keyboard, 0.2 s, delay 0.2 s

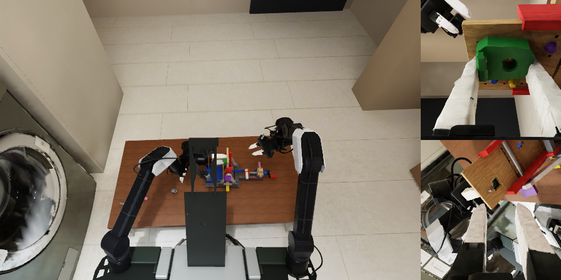R 179 923 577, -72 68 13, 50 64 -58, 27. L 43 990 567, 100 2 -1, -2 100 0, 47. Camera 1455, -2 82 57, 100 2 0

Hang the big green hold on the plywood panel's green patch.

L> a1 r3 w1 i1 x39
